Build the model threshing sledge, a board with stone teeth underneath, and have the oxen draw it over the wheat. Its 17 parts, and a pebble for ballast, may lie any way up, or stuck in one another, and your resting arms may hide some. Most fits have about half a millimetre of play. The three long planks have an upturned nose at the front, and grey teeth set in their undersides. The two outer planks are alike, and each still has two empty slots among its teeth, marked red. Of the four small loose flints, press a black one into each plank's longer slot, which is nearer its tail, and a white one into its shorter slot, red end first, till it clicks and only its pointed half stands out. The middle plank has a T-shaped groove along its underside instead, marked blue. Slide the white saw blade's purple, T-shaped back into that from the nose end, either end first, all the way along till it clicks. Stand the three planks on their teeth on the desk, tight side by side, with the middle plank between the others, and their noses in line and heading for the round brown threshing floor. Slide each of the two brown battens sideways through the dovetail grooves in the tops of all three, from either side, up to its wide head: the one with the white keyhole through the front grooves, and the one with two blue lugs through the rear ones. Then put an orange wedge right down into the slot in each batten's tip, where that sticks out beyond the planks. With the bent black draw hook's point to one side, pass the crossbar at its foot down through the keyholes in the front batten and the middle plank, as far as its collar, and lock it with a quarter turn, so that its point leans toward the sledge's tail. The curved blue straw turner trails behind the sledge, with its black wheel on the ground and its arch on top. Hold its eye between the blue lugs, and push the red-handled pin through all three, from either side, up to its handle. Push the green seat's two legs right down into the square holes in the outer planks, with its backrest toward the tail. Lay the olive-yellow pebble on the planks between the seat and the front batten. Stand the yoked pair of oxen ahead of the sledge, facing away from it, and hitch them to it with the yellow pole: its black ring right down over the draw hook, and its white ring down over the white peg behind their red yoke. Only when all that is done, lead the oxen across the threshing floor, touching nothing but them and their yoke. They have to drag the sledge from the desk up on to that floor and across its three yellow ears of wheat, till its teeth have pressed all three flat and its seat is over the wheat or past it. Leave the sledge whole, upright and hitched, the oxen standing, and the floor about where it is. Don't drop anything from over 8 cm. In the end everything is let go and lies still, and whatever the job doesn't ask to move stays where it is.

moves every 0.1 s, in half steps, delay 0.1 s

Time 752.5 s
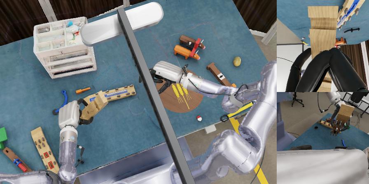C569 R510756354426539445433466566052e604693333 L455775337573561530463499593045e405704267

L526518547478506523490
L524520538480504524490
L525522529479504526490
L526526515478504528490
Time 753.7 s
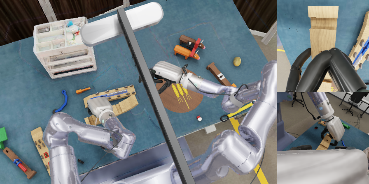C569 R509756354426539445433466566052e604693333 L467794334519598489464517592045e448707303

L512522477494500515490
L507524477494500515490
L510524474492500514490
L507518481496500511490
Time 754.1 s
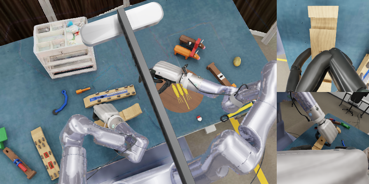C569 R509756354426539445433466566052e604693333 L469799330509598485463518591045e458712303

L504516491
L500516496e518494503
L498514499e517490505
L499510502
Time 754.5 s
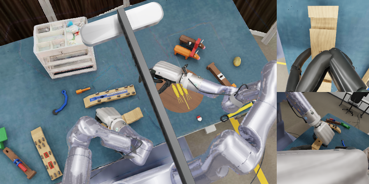C569 R509756354426539445433466566052e604693333 L470803328507598484463518591045e462714303

L499512504
L500514500
L501508498
hold
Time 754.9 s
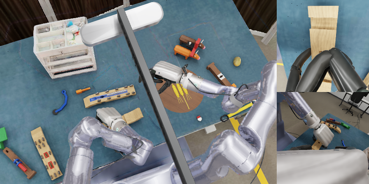C569 R509756354426539445433466566052e604693333 L470805329507598484463518591045e464714303

Le507492503
Le507490503
L497498501
L497498503
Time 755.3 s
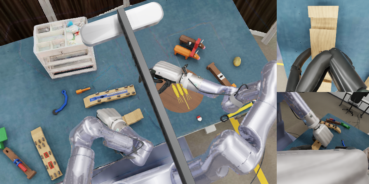C569 R509756354426539445433466566052e604693333 L470805329507598484463518591045e465713303

L497498501
L497498501
L497496501
L497496501
L497498501
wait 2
L501508503
L502518505500496500490
L504514501498496499514
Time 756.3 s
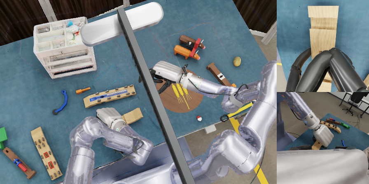C569 R509756354426539445433466566052e604693333 L470807329507598484461517591045e465714303

L503504499
L501502498500500500511
L501502498500500500506e509492504
Le509492504
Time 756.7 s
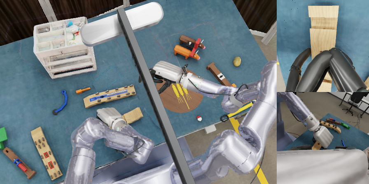C569 R509756354426539445433466566052e604693333 L470808329507598484461518590048e466714302

hold
hold
L500498500500500500511
L500498500500500500511
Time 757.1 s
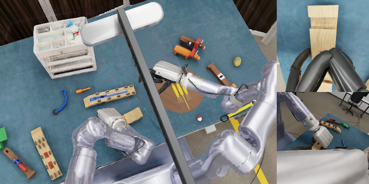C569 R509756354426539445433466566052e604693333 L470807329507598484461518590053e467714303

L500498500500500500507
hold
L499488502
L499476504
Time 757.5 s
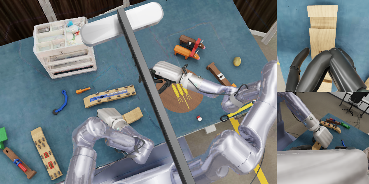C569 R509756354426539445433466566052e604693333 L470807329507598484461518590056e466712303

L498468506
L498468506e502466512
L499480504e505476509
L499492504
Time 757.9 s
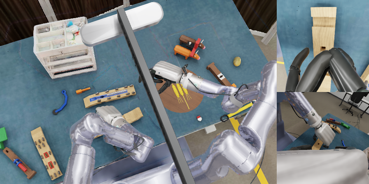C569 R509756354426539445433466566052e604693333 L470801331507598484461518590056e466709305

hold
hold
R494506504500504496514 L473492509508502497500
R486512507499508491514 L446484517514504493500
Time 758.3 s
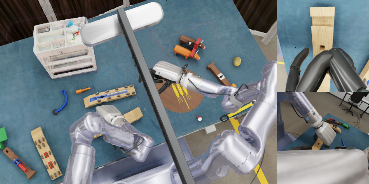C569 R509756354426541446433467566057e604693333 L469801331509599486462516591056e463707305

R483514510498510488509 L429480521516504493500
R478520513497512486505 L431480522516504493500
R473526515498514484500 L431480522516504493500
R471528512496516483500 L431480522516504493500
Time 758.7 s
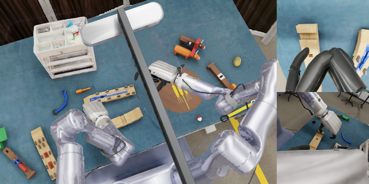C569 R505760357427549453436473572063e602693335 L455797336514599498466507594057e451703305

R470534510494516483500 L430480519516506493500
R468538509494514483500 L431478517516506491500
R468538509494512483500 L431478517514504493500
R470544510497512481500 L432470514512504492500
